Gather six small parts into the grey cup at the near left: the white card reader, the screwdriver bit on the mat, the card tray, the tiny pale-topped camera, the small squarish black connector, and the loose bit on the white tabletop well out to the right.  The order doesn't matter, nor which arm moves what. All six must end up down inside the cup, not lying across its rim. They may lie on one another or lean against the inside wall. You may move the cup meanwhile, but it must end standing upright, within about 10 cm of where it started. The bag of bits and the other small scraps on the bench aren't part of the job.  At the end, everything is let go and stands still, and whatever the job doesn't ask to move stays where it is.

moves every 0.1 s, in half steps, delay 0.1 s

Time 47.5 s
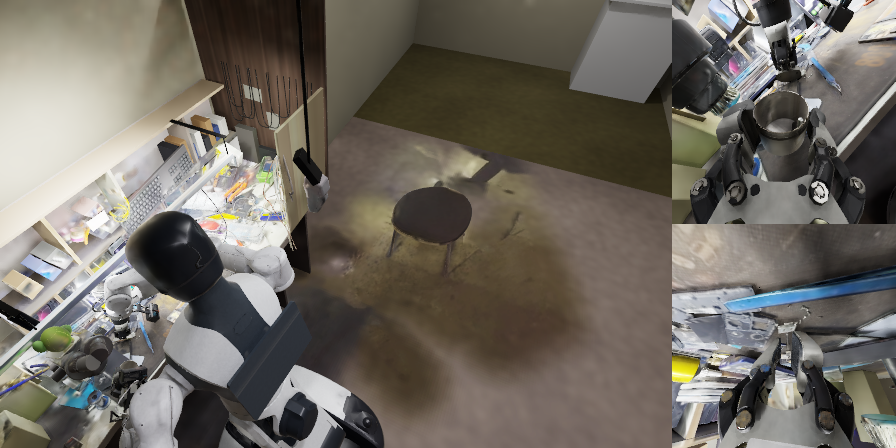C549 R307828393476595482545494411011e388772450 L328811361446509584574552542059e404773248

R501506502503500501491
R501506504504500502494
R499506506
R500504507
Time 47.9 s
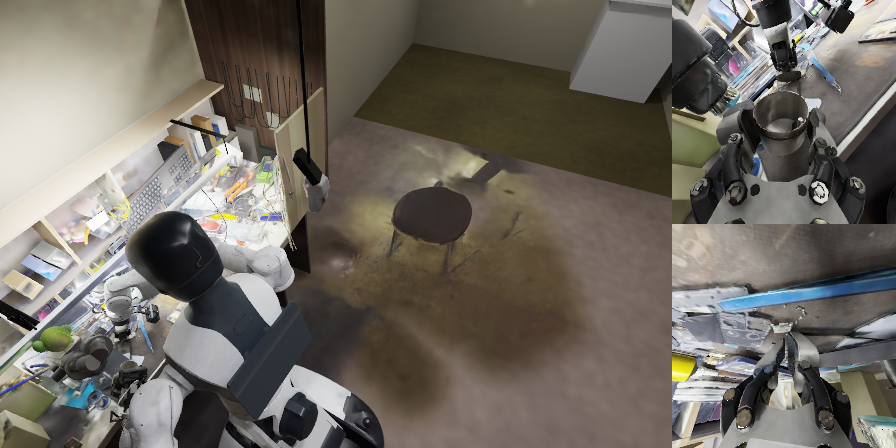C549 R307828392475595482546495411002e388772449 L328811361446509584574552542059e404773248

R500504507
R500506507e501508497
R500506507
R499504506
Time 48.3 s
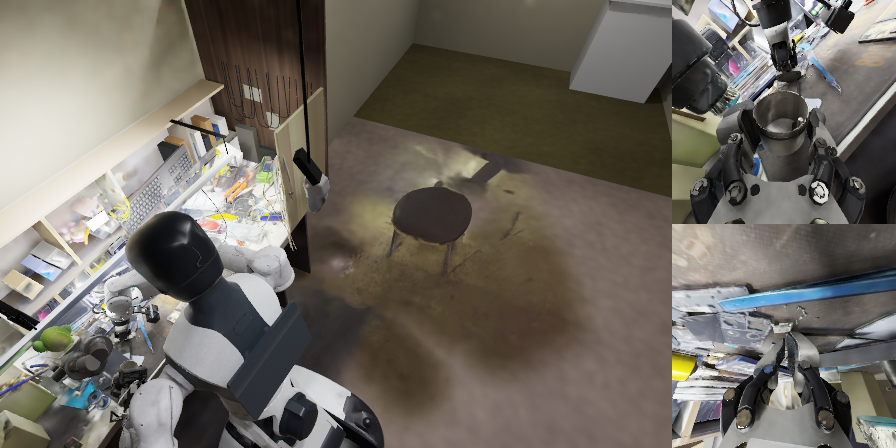C549 R307828392475595483546496411002e388772449 L328811361446509584574552542059e404773248

R499504506
R499504506
R499504506
R499504506
R499504506
R499504506
R499504506
R499504506
R499504506
R501498504
R499490503499502503498
R503476505495502511498
R505464504491500518498
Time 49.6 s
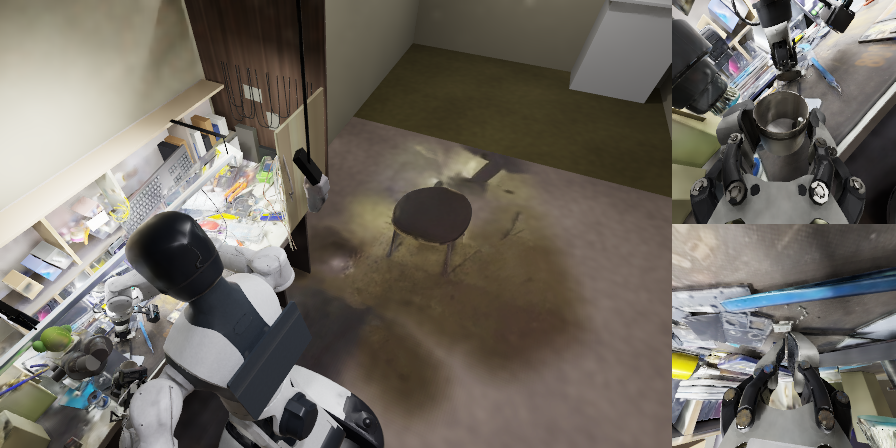C549 R307827393473595483545496411002e389773450 L328811361446509584574552542059e404773248

R506474501493500514498
R503490498
R499496496
R499496498
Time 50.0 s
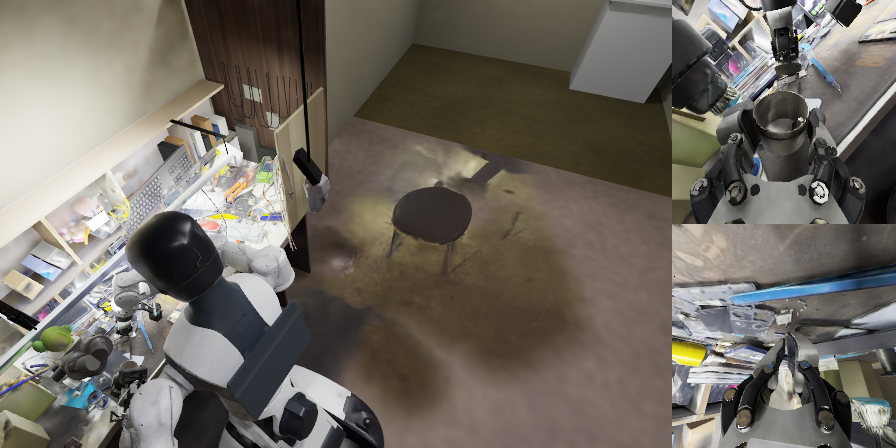C549 R308824394466592480545497411002e392774455 L328811361446509584574552542059e404773248

R499496498
R499496498
R499496498
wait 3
R509482496498494501498
R519466492498488504498
R546448469497482507498
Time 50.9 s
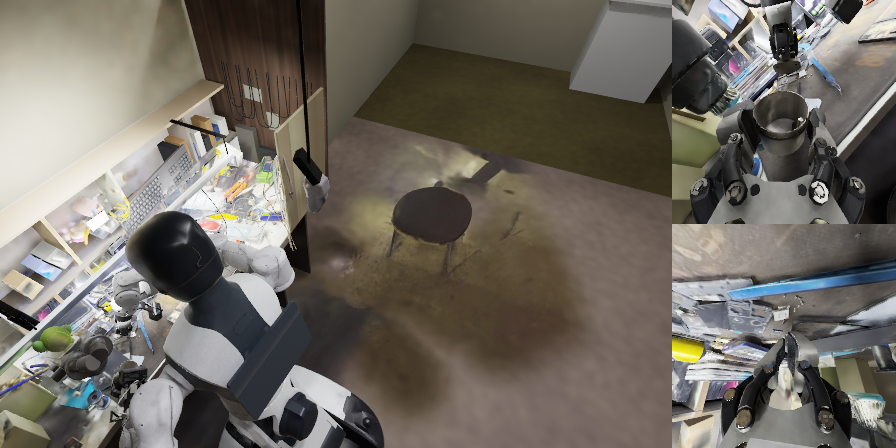C549 R309821393466591478547496412002e392774456 L328811361446509584574552542059e404773248

R571440445497478509498
R589440421495476511498
R596448414495478511498
R588458405498482504498
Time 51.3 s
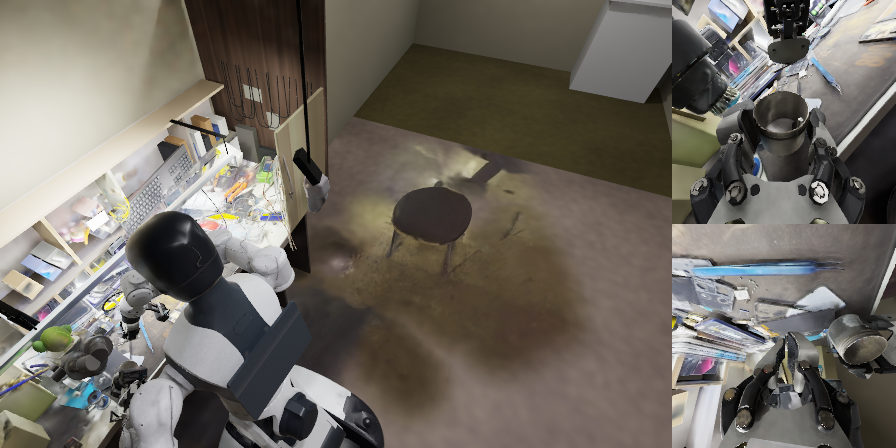C549 R323810381464588470559497420002e394772459 L328811361446509584574552542059e404773248

R576464401502486499498
R545476417505490497498
R524490438507494496498e465460456
R505500472505500497498e480470477
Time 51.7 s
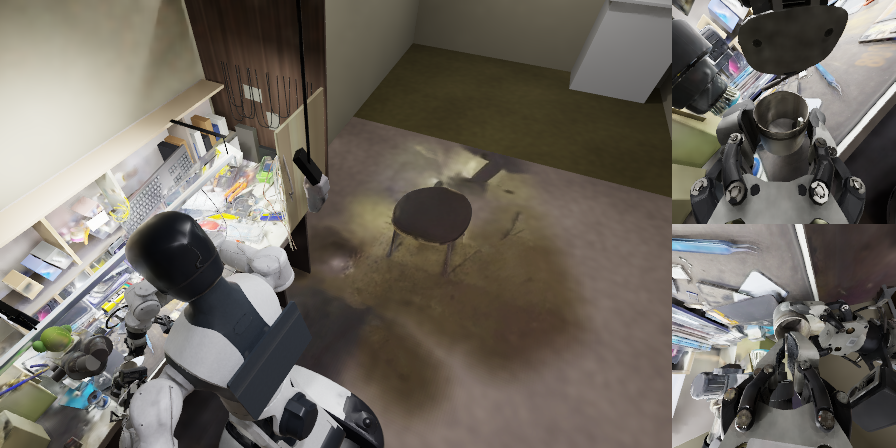C549 R335804364467589468566498425002e390770454 L328811361446509584574552542059e404773248

R500500493
hold
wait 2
R492518496
R483534492
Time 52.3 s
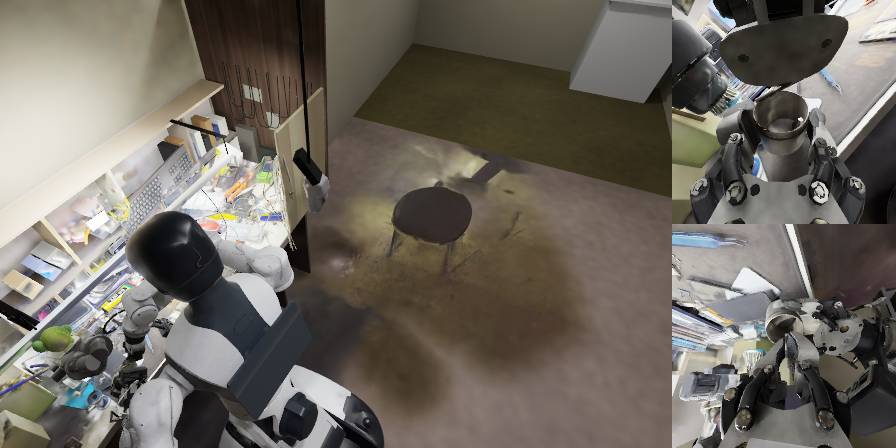C549 R335804362467590470566498424002e387767451 L328811361446509584574552542059e404773248

R483538490
R487532492
R494518494501498497514
R501508497501498497508
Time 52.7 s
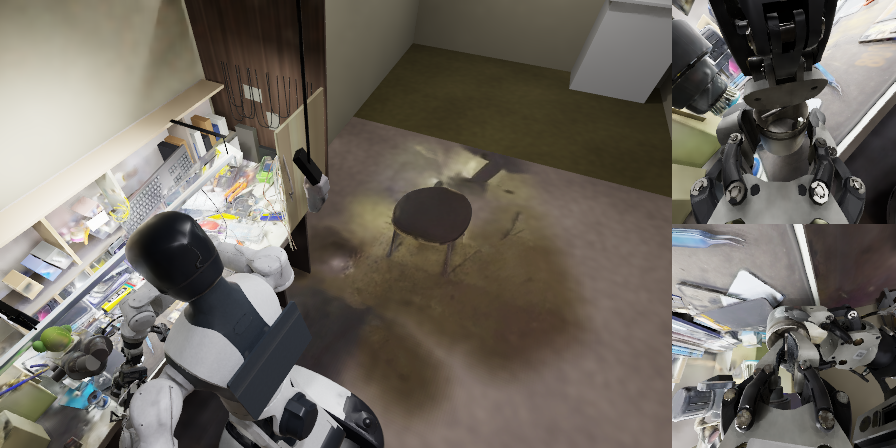C549 R332810360467590470565499424003e387769450 L328811361446509584574552542059e404773248

R502502496499500498505
hold
hold
hold
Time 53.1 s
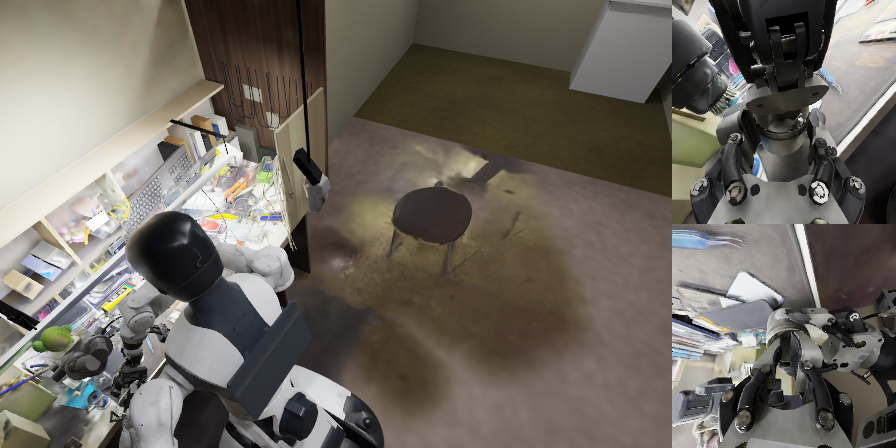C549 R332811360468590470566498424010e387769449 L328811361446509584574552542059e404773248

hold
hold
R509484506
R516468513
R499472556497502507495
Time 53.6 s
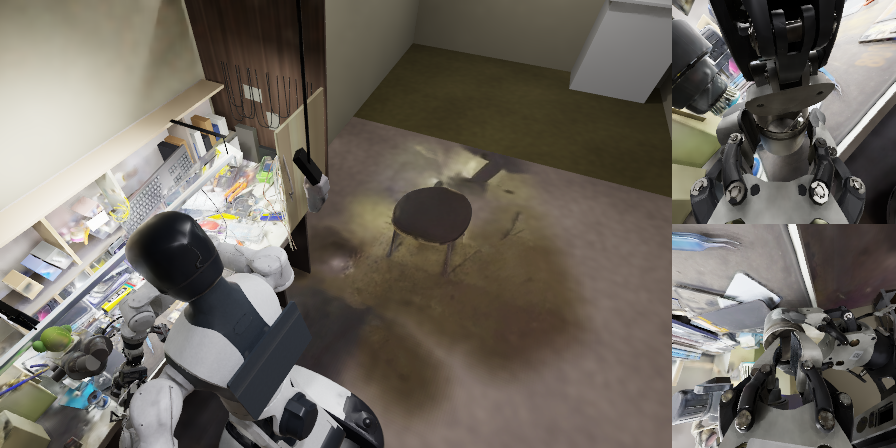C549 R334809360469590470566497425010e388769451 L328811361446509584574552542059e404773248

R479484594493506512495
R442516607496520505494
R416536593502528499500
R401548586504532495500
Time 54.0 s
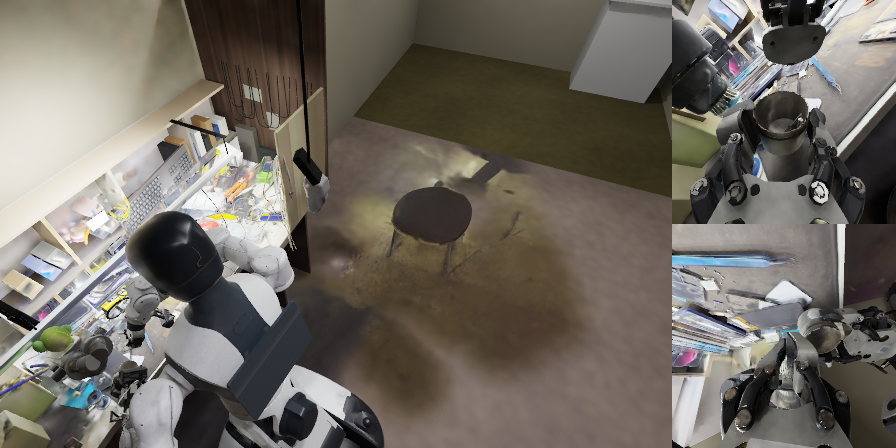C549 R326808376463588470560498420000e393770459 L328811361446509584574552542059e404773248

R398550585504532492500
R402556566505538489500
R408562550507544488500
R438550522505536489500
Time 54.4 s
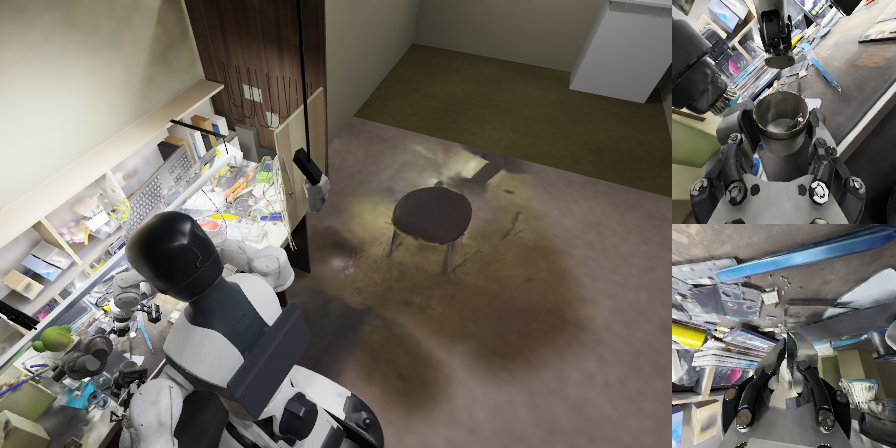C549 R306819391462591482537498407000e391771455 L328811361446509584574552542059e404773248

R461538507503526491500
R483518500502512496500
R494508502
R498502504
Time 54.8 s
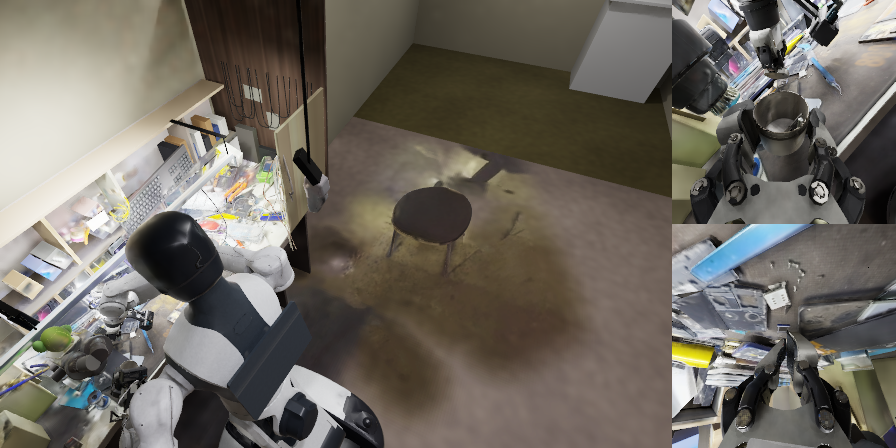C549 R299825392464593489523498403000e386771446 L328811361446509584574552542059e404773248

R498502504
hold
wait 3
R496508501501504494500
R493514500502506492500
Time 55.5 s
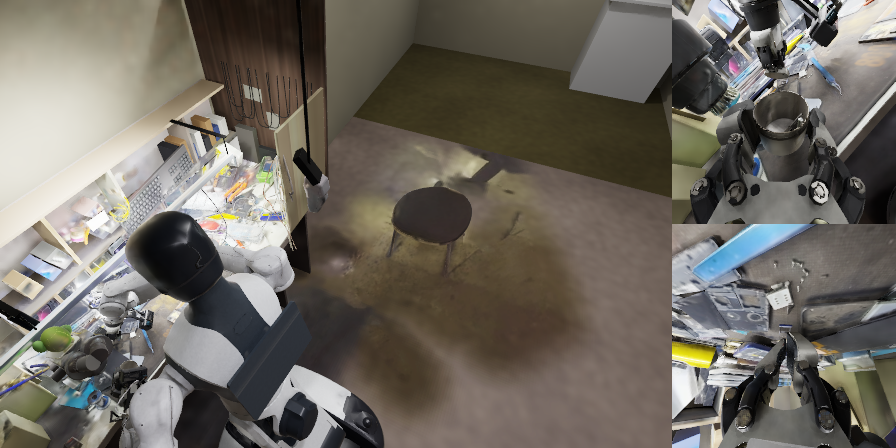C549 R299825393464593490522498402000e386771446 L328811361446509584574552542059e404773248

R496512498502502489500
R499508498502500489500
R500508500502500492500
R500510500
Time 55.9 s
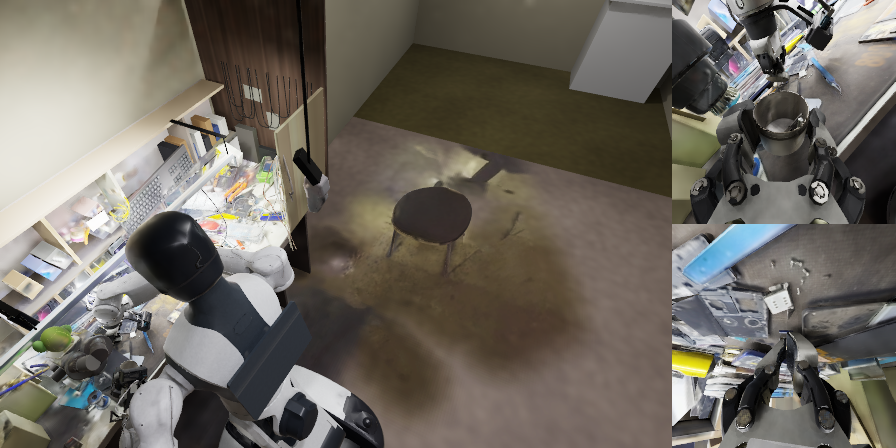C549 R298828393471595492520498402000e384770441 L328811361446509584574552542059e404773248

R500506500
R500504500
R498504504500506500500
R493504507498510501500
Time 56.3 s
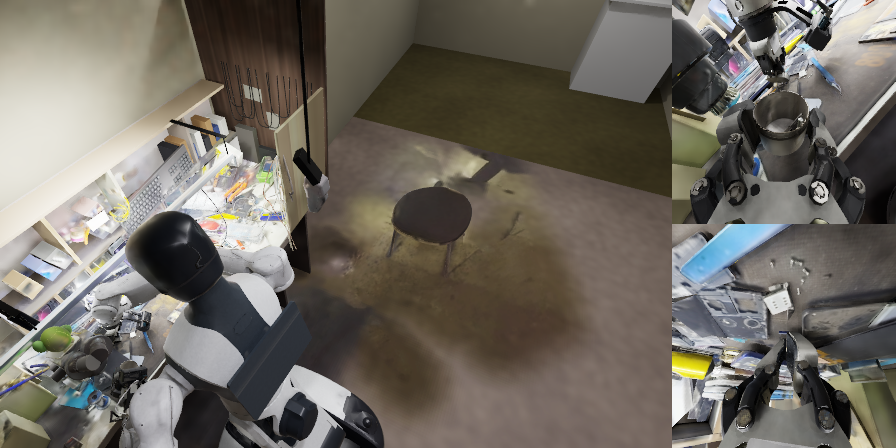C549 R298828393472596493520498402000e384769440 L328811361446509584574552542059e404773248

R488504511499512503500
R486504512499512503500
R486504514501512502500
R487504516501514502500
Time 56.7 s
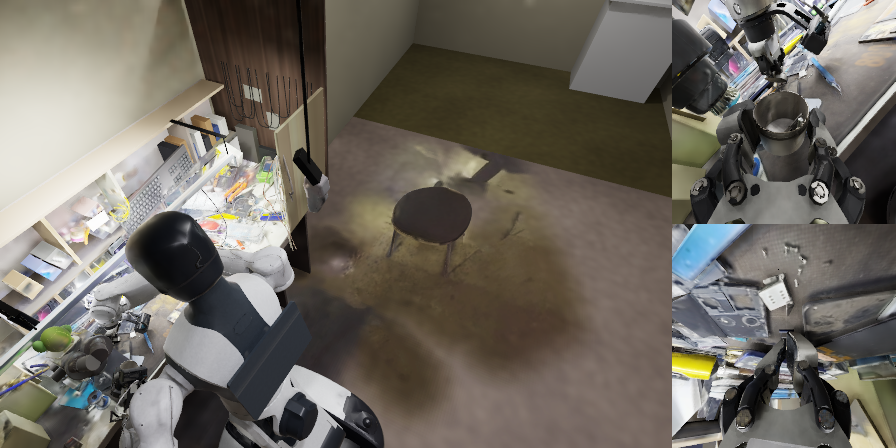C549 R296828393470595494513498401000e383769439 L328811361446509584574552542059e404773248

R486504519501514504500
R486504519501512504500
R493504514500508500500
R496504512
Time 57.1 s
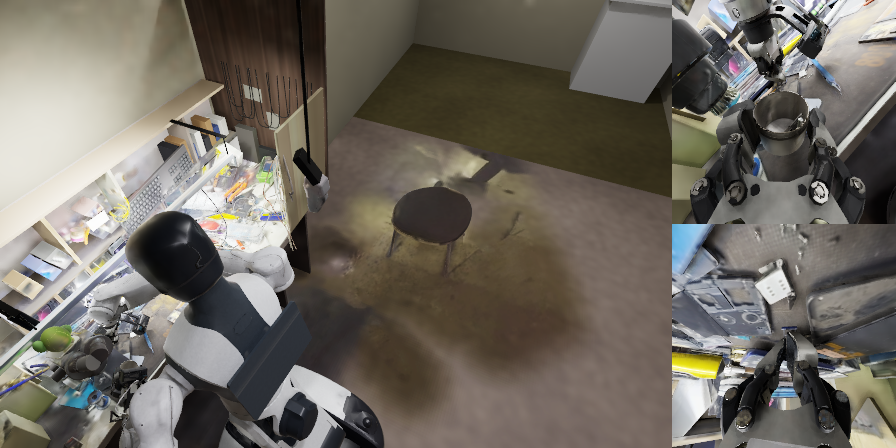C549 R294828395468595496506498400000e383770438 L328811361446509584574552542059e404773248

R501496512501502504520
R502488511501502509520
R513484505500496507515
R521484498499492506500
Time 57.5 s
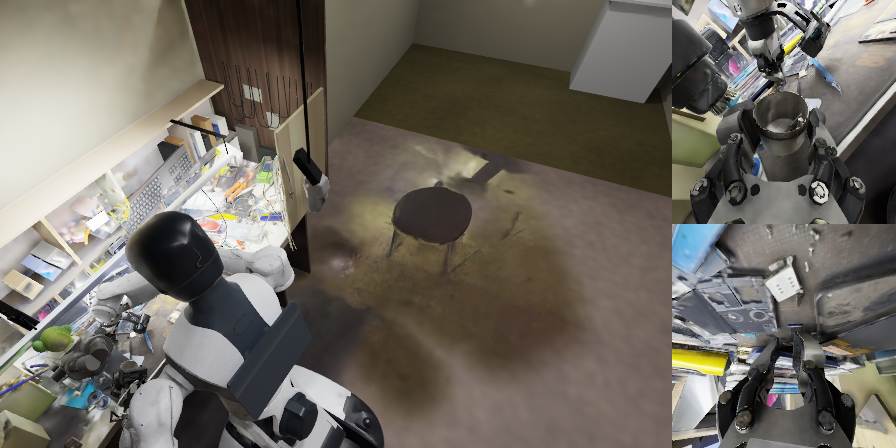C549 R294827396464593496505498400017e384770441 L328811361446509584574552542059e404773248

R516492502
R507498503
hold
hold
